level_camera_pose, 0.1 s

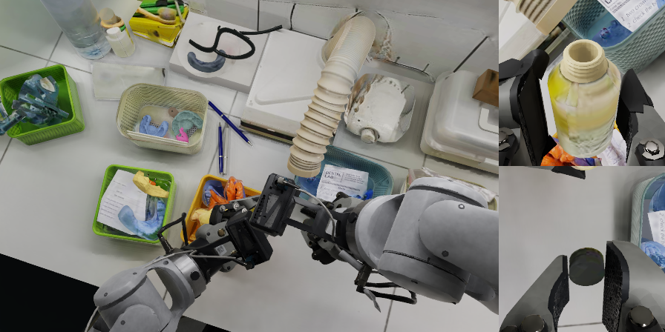R 88 666 91, -35 92 18, 39 -2 92, 18. L 23 739 122, 72 34 61, 49 38 -78, 35. Camera 891, 0 97 26, 100 0 0
R522666273465592518539498592018 L506685280572534561549538422035

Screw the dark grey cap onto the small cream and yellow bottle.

R519667274463591518539497592000 L508685280571535561547540422000
